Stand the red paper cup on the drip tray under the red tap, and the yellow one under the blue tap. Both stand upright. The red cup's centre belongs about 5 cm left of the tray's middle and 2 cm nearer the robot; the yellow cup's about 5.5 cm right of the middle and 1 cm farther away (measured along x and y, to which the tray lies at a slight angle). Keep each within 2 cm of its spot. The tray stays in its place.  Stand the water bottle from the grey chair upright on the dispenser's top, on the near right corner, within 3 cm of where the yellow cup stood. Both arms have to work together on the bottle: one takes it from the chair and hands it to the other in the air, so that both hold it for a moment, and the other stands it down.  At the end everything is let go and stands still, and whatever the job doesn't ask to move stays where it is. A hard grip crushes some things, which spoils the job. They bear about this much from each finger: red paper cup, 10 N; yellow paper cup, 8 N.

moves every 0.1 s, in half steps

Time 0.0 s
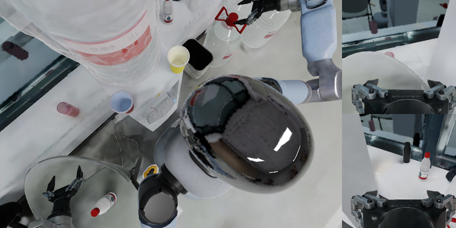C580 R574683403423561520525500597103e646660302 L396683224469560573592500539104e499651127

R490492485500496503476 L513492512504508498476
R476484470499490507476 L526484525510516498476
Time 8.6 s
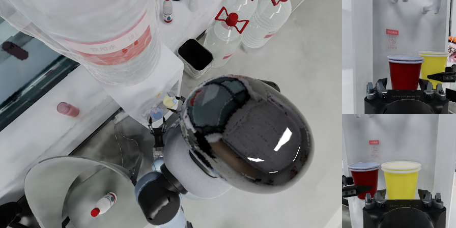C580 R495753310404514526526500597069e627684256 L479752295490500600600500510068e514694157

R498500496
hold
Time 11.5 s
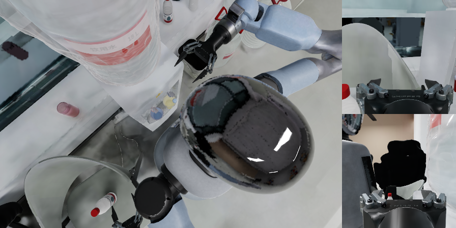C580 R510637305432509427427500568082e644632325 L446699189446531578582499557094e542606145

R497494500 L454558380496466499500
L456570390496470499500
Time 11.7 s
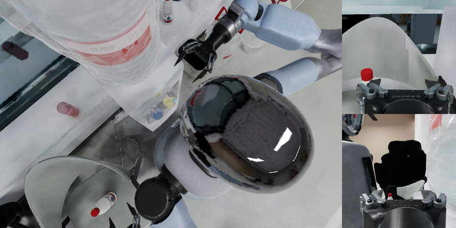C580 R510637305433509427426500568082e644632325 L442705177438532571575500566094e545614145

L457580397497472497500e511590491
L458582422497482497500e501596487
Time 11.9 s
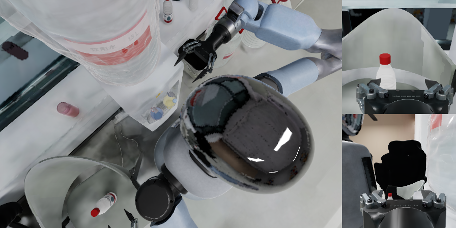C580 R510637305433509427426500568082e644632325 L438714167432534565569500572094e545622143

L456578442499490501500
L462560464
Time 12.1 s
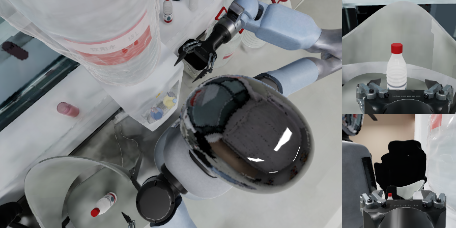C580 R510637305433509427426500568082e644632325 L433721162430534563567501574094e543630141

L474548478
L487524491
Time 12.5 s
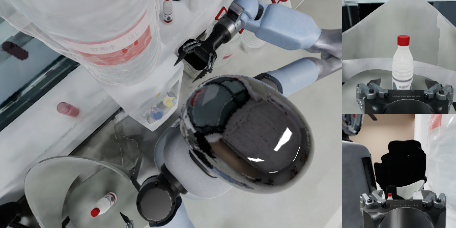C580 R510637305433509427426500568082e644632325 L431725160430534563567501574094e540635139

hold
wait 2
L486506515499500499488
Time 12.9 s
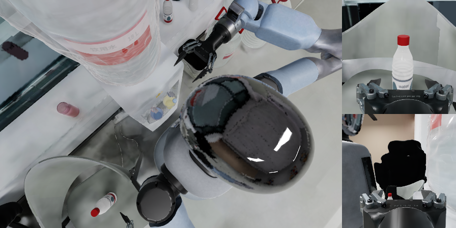C580 R510637305432509427426500568082e644632325 L430726160430534562567501575093e540635139

L473514526500500500488
L456516547503500500491
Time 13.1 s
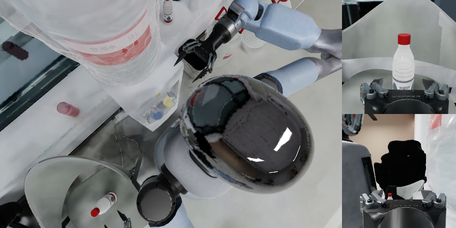C580 R510637305432509427426500568082e644632325 L427728163430535562566501575084e539637139

L448522553
L445518558
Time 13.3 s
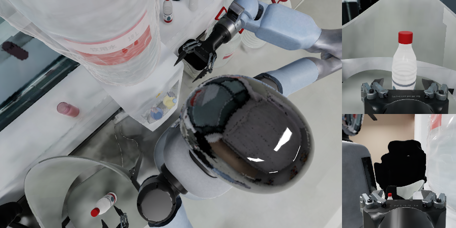C580 R510637305432509427426500568082e644632325 L421730168429535562566500575082e536640137

L445518558
L458514548e481536496
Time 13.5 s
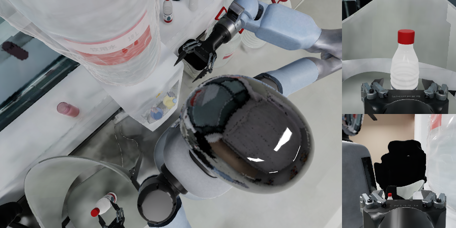C580 R510637305432509427426500568082e644632325 L416732173430535562566500575082e534643137

L469510536e486530498
L481506518500500500460
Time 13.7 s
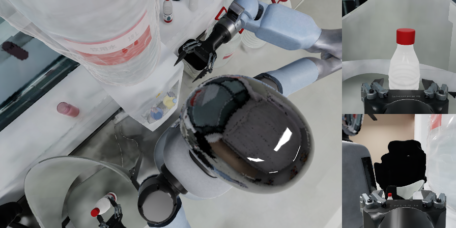C580 R510637305432509427426500568082e644632325 L414733176430535562566500575077e533646136

L493502510500502500460
L499500504500502500460
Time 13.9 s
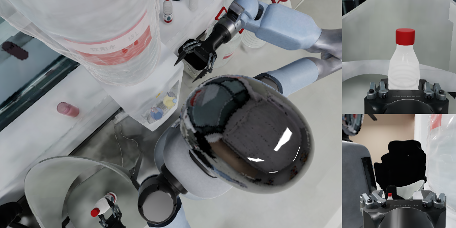C580 R510637305432509427426500568082e644632325 L413733176430535562567500575059e532646136

L500500503500500500460
L500500503500500500460
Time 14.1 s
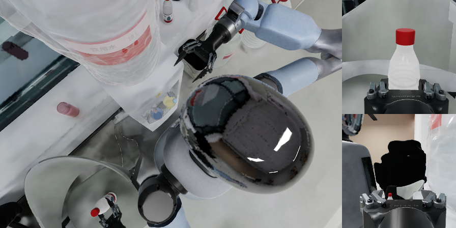C580 R510637305432509427426500568082e644632325 L413733176430535562567501575059e532646136

L500500503500500500460
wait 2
L497476503
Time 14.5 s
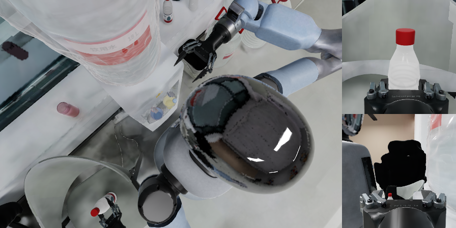C580 R510637305432509427426500568082e644632325 L413733177430535562567500575059e532645136

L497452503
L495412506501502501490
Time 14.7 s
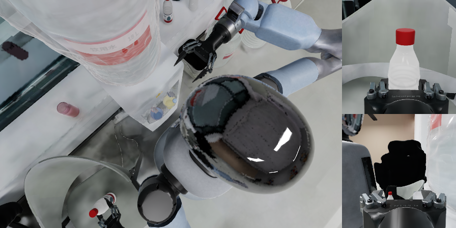C580 R510637305432509427426500568082e644632325 L413727177430535562567499575058e534641136

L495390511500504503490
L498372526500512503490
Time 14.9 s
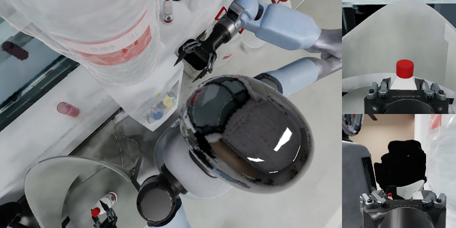C580 R510637305432509427426500568082e644632325 L412716179431534564568500573043e535634136

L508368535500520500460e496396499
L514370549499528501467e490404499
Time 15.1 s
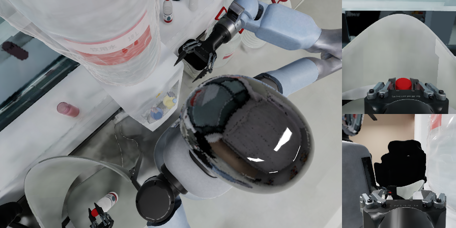C580 R510637305432509427426500568082e644632325 L414703183437534570574499567031e534624136

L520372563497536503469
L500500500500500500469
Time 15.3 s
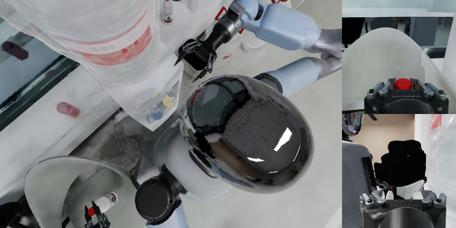C580 R510637305432509427426500568082e644632325 L415694187443534574579500561031e533618136

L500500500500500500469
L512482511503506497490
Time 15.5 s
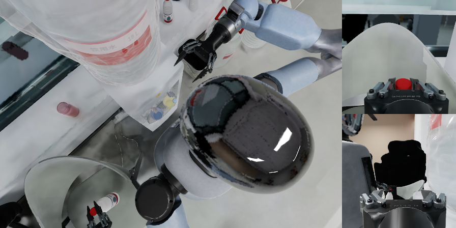C580 R510637305432509427426500568082e644632325 L416695187443535575579498561031e533619136

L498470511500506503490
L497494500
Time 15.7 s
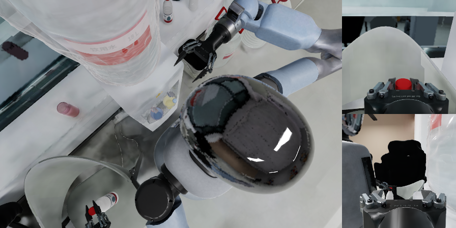C580 R510637305432509427426500568082e644632325 L416694188444535576580499560031e533617136

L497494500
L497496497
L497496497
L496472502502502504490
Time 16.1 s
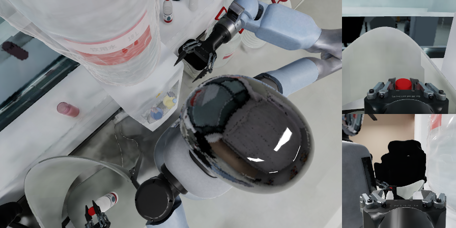C580 R510637305432509427426500568082e644632325 L416693188444534576580499559031e533617136

L495450506503504506490
L495420517504510507490e519504509
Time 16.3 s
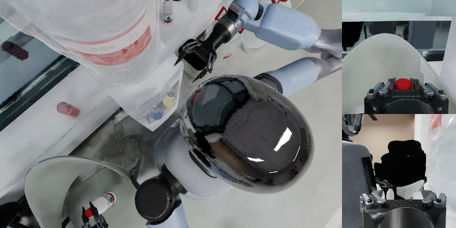C580 R510637305432509427426500568082e644632325 L416687189446532578582499558031e534616137

L497400527506514505490e522512509
L494382544506516508490
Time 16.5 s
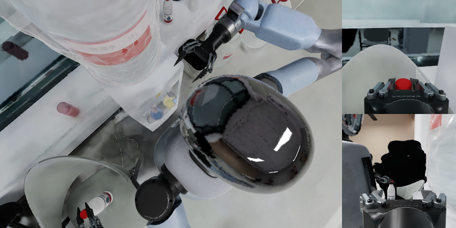C580 R510637305432509427426500568082e644632325 L415676192449529581585499553031e535616137

L500376558504520507490
L511382573502526504490e499508499
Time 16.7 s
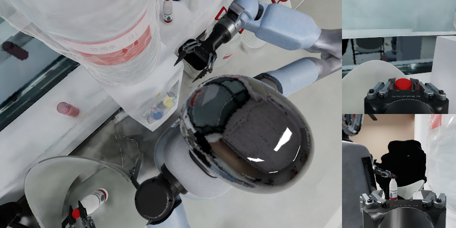C580 R510637305432509427426500568082e644632325 L416663198455527585588499547031e535615138

L515390580500528503490e493528490
L520388587500530506490
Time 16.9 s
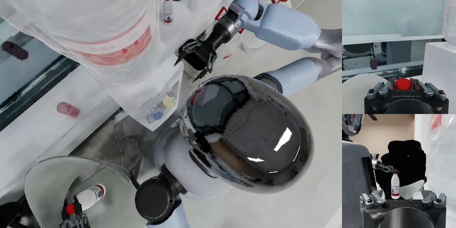C580 R510637305432509427426500568082e644632325 L417652206464526589593500538031e533616136

L525394590499532504490
L538404591499538501490e440526468
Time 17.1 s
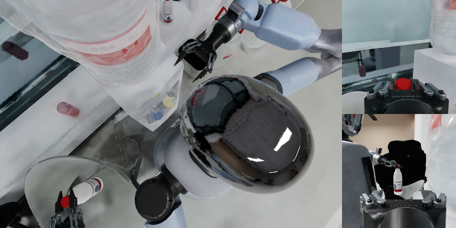C580 R510637305432509427426500568082e644632325 L420641216475527593597500526031e528616134

L548410589499544501490e420544460
L552416582502548504490
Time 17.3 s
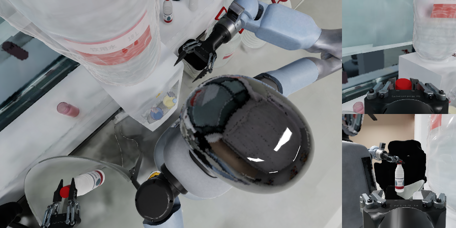C580 R510637305432509427426500568082e644632325 L426632225492527596600500509031e520619130

L556430572500548503490
L556446563499546501490e386526472
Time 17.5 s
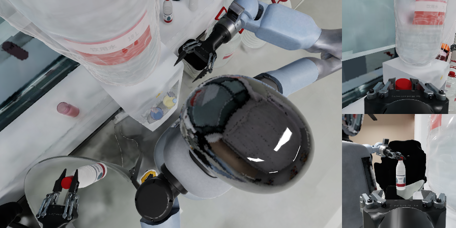C580 R510637305432509427426500568082e644632325 L433626232509527596600500491031e509619127

L557452559499546501490e376540477
L557450556503548503490
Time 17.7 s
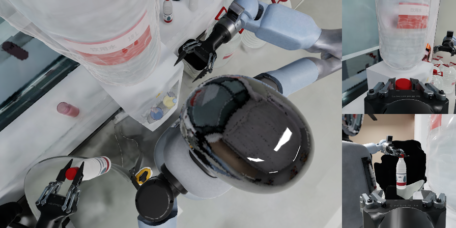C580 R510637305432509427426500568082e644632325 L439621239525527593596500474031e496623125

L558452555501548501490
L563454559500548500490e353522513
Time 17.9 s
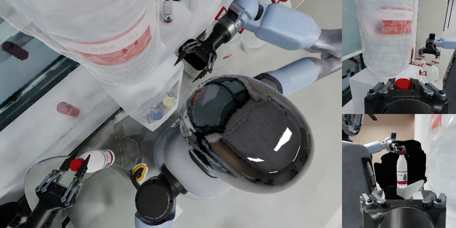C580 R510637305432509427426500568082e644632325 L446617245541527587590500457031e482623126

L568454562500548500490e341534526
L581452571501546501490
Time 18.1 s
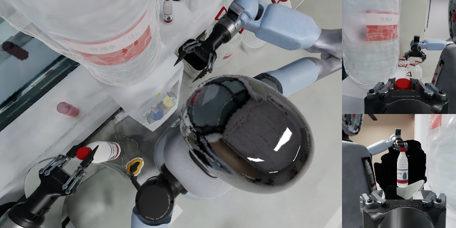C580 R510637305432509427426500568082e644632325 L453612252556527579582500442031e465626129

L592452578501544501490
L602458582501540501490
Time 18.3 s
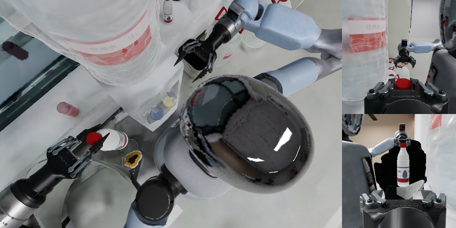C580 R510637305432509427426500568082e644632325 L463607260567527569572500431031e449628136

L602464582501536501490e345522604
L604472582500530503490e365512612
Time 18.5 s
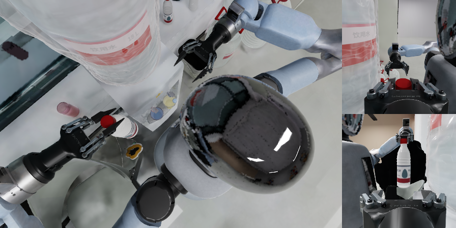C580 R510637305432509427426500568082e644632325 L473604270574527561564500423031e434629147

L607474582500524503490
L607484582500514503490
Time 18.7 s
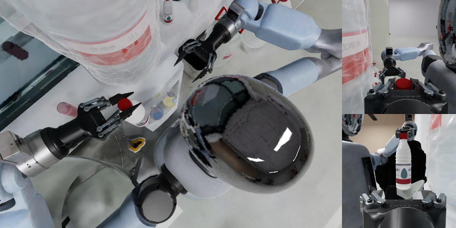C580 R510637305432509427426500568082e644632325 L484601279578527556558500419031e423628159

L603492586
L593498574500502500490
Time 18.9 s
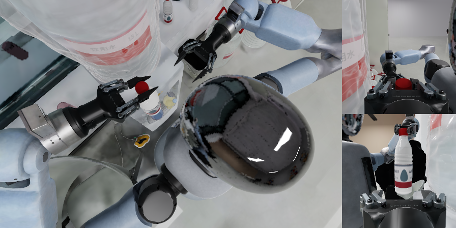C580 R510637305432509427426500568082e644632325 L494601288579527556558500418031e416625169

L583500564500500500490
L560502548e480456553
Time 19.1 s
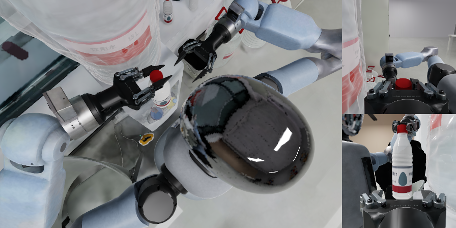C580 R510637305432509427426500568082e644632325 L501601294579526556558500419031e412622177

L543500533500500503490e492454531
L518500519
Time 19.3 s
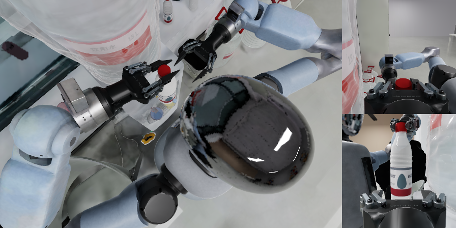C580 R510637305432509427426500568082e644632325 L505601297578527556558500419031e411618180

L507498504
hold
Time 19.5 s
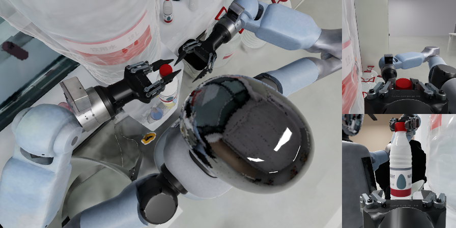C580 R510637305432509427426500568082e644632325 L505601297578528556558500419031e411617180

hold
R487502485
R474504470
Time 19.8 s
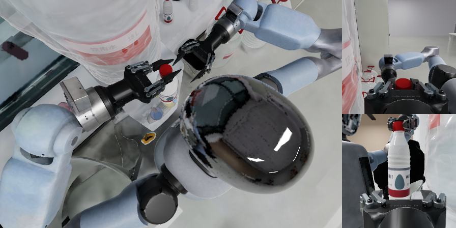C580 R507637304432509428427500569082e643632326 L505601297578528556558500419031e411617180

R466504452
R461504445
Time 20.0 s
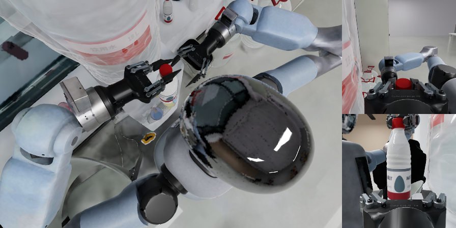C580 R503637300431509428427500569082e642631329 L505601297578528556558500419031e411617180

R460504440
R460506440
